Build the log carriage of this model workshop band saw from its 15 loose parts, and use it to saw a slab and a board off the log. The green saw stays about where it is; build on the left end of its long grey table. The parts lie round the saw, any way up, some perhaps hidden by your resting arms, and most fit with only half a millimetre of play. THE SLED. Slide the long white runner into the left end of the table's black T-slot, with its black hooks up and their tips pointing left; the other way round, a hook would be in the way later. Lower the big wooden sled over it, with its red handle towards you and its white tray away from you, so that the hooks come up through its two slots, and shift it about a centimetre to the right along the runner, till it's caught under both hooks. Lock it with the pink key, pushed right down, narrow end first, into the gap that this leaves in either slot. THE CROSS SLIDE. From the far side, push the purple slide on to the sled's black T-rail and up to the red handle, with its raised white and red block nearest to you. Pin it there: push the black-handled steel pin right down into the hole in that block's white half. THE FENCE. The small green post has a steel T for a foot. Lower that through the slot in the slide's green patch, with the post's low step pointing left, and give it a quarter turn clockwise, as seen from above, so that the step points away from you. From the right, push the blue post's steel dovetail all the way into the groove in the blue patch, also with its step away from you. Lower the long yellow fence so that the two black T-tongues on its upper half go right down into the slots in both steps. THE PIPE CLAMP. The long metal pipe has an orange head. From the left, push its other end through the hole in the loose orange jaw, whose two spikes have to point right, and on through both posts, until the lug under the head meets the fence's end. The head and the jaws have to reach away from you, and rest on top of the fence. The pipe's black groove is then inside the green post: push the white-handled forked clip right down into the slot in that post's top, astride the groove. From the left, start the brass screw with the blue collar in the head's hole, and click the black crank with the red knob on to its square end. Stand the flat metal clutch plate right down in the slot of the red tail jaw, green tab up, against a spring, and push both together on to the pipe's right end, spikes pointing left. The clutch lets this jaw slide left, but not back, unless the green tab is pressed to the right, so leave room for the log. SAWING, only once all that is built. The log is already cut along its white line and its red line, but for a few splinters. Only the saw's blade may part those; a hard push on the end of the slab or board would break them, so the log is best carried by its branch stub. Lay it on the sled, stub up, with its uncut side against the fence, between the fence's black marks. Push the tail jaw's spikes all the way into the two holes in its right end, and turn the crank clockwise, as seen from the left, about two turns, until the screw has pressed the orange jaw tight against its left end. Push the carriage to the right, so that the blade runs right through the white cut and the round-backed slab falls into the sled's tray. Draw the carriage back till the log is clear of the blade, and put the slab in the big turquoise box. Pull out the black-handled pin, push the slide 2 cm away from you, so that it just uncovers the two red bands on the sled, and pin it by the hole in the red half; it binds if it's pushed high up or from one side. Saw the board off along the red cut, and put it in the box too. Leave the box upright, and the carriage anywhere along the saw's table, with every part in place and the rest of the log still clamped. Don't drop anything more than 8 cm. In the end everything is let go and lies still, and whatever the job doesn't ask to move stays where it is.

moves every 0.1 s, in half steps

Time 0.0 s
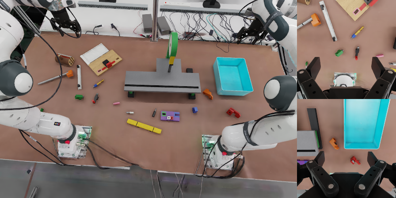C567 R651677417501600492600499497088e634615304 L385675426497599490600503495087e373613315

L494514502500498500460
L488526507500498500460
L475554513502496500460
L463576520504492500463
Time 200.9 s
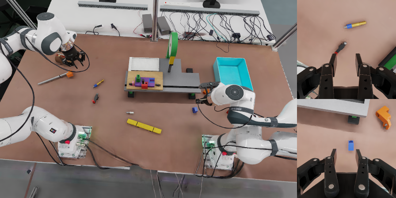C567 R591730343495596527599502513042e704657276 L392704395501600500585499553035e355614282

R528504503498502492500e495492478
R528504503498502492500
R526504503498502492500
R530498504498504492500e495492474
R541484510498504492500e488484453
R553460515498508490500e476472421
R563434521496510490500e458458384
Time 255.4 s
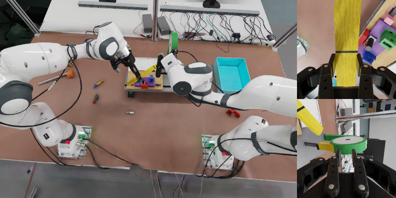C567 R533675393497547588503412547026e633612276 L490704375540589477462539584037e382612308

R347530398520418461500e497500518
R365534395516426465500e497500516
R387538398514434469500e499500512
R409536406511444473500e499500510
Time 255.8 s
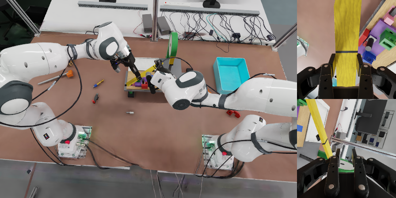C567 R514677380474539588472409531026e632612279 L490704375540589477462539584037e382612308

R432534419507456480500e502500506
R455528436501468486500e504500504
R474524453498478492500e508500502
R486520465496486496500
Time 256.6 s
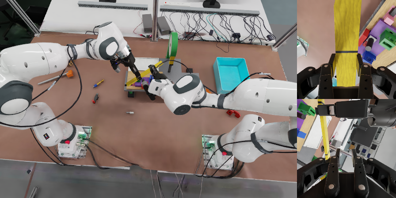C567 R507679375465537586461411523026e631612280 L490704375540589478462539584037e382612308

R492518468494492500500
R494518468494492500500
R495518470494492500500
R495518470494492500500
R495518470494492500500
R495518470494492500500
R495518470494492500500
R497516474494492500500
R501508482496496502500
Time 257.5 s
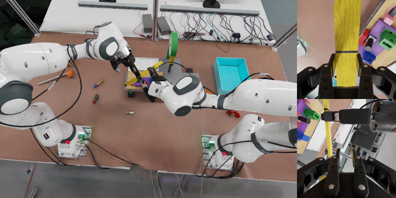C567 R506681372463539584460412523026e631612280 L490704375540589478462538584037e382612308

R503502490
R506496494
R504496494
R504496496
R506496496
R506496496
R504496496
R504496494
R504496494
R504496494
R504504496
R504512498
R502530502
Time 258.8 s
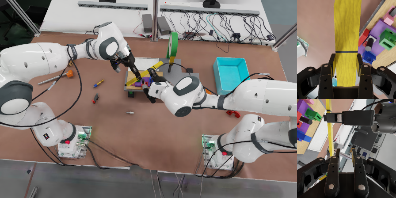C567 R506683372462539584459412523026e630612281 L490704375540589478462538584037e382612308

R500546504
R496562508
R493570510
R491564512
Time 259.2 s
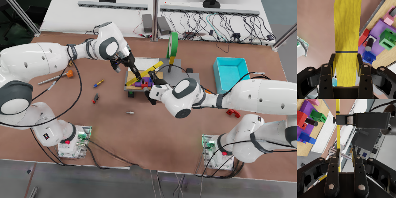C567 R506690372462539584459412523026e628612282 L490704375540589478462538584037e382612308

R491554512
R493540512
R493528510
R495514510
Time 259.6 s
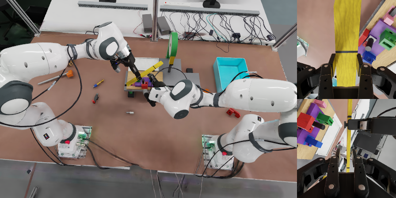C567 R506697372462540583459412524026e624612284 L490704375540589478462538584037e382612308

R495504510
R495498510
R495496510
R495496510
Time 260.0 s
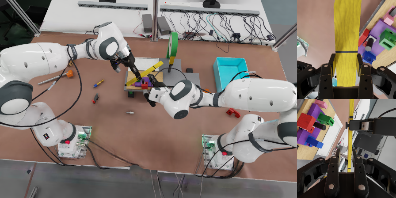C567 R506698372462540583459412524026e624612285 L490704375540589478462538584037e382612308

R495496510
R494498508
R496500506
R496500504
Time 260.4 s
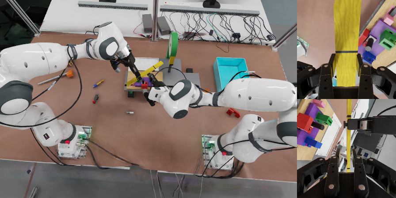C567 R506697373462540584460411524026e623612285 L490704375540589478462538584037e382612308

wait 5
R496500504498500498500
R494500508496502496500
R495500510494504496500
R495500512492504494500
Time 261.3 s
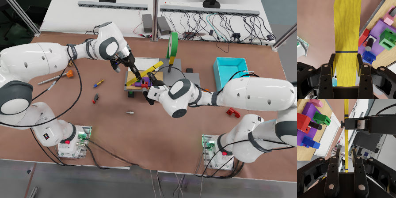C567 R505697375463539584461411524026e622612285 L490704375540589478462538584037e382612308

R495504510492504494500
R495508510494502494500
R493512512494500494500
R495516514494500494500
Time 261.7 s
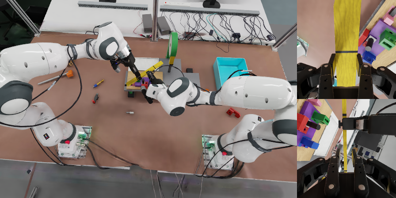C567 R504697377464540584461412526026e621612287 L490704375540589478462538584037e382612308

R495516514496500494500
R493514514496498496500
R493514514496498496500
R493510510496498496500
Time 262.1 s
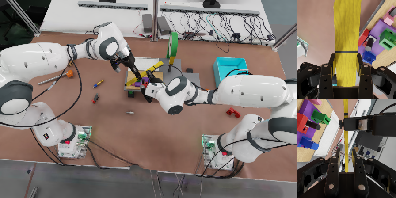C567 R503699379465541584461412527026e618613288 L490704375540589478462538584037e382612308

R492508508496496496500
R494506508496496498500
R496504506496496498500
R498504504496496498500
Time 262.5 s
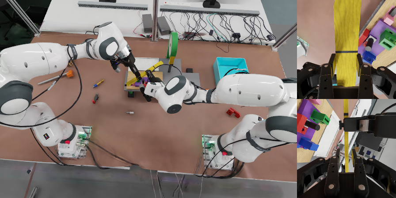C567 R502699381466541584461412527026e617613289 L490704375540589478462538584037e382612308

R498502500496496498500
R498502498498496498500
R498502498498496498500
R498502498498496498500
R498502498496496498500
R498502498496496498500
hold
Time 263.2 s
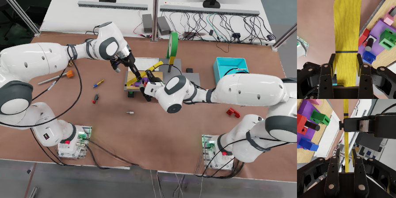C567 R502699381465542584461412527026e617613289 L490704375540589478462538584037e382612308

R500502498498496498474
R500502498498496496474
R500500500498496496476
R500500500500498498490
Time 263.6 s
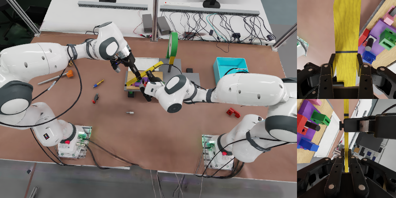C567 R502700381465542584460412527008e617613289 L490704375540589478462538584037e382612308

R500500498500498498492
R500500498500498498492
R500500498500498498492
hold
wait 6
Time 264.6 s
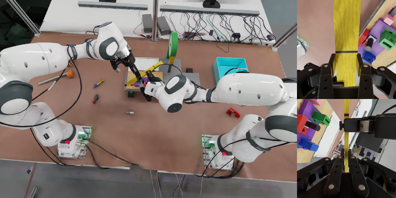C567 R502700381465542583460413527008e617613289 L490704375540589478462538584037e382612308

hold
hold
hold
L500500500500500500516
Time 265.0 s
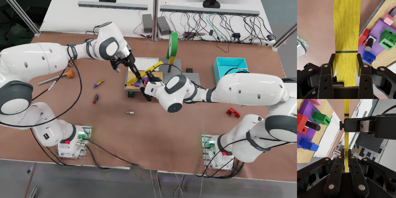C567 R502700381465542583459413527008e617613289 L490704375540589478462538584037e382612308

L500500500500500500516
L500500500500500500516
L500500500500500500511
hold
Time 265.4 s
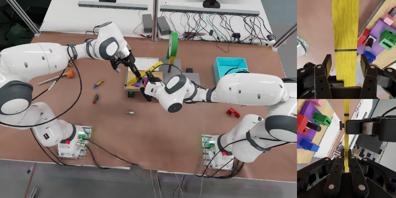C567 R502700380464543583459413527008e617613289 L490704375540589478462538584053e382612308

R502498502
R502498502
R502498502
R502498502
R502498502
R502498502
R502498502 L496490502
L490480504
L486472507
L482468507
R506494494 L472460507
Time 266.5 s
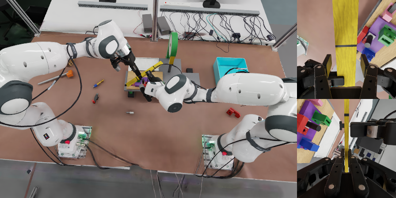C567 R502700381464543583459413527008e617613289 L491702377541589478462538585053e382612308

R509490486 L466452508
R511484483494502500492 L456444510502506502500
R515478485490504500492 L449440513506512502500
R514478501478506501492 L427436520512524501500
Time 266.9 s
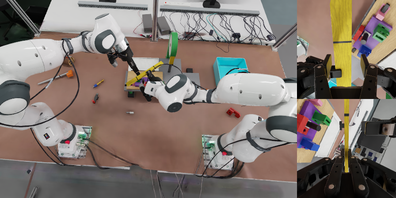C567 R503699380466545583460414530008e618613289 L487695379539590479464535586053e380612307

R511482519470506499492 L411436528518536501500
R502492542458508500492 L382440542524550503500
R495498562450510502492 L360446553528560503500
R487510563452510502492 L347456558530566504500
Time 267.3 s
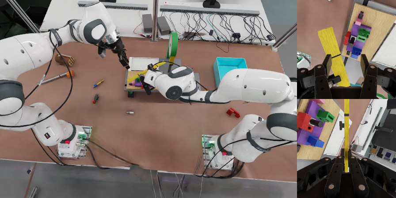C567 R506697385472562573463423551008e619613290 L471688387532593483485523596053e375611305

R479524557460508502492 L343464560530568504500
R472536549464508502492 L344478550528568507500
R470542544464508502492 L346488540524568507500
R469558554452516500492 L343502526522568509500
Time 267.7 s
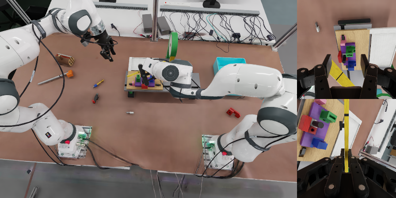C567 R505702391476576560467435569008e614615295 L448685398522597489517507598053e370611303

R473570565442524497492 L340514514522570509500
R474586573436532493492 L336532498520572509500
R470594574431536491492 L335544482518574509500
R463598566435536489492 L344552468516570509500
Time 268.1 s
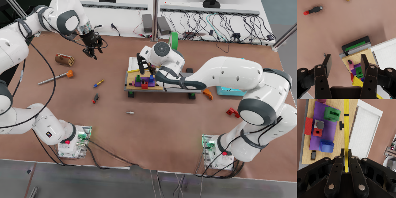C567 R506714399488593535480464591008e603621304 L424689403511599493549500587053e364611300

R461598560437536489492 L356556463514568507500
R460588548447534491492 L376554458512562505500e440510421
R462578536453530490492 L390554455512558505500e444512423
R465560520466524494492 L406548459510550505500
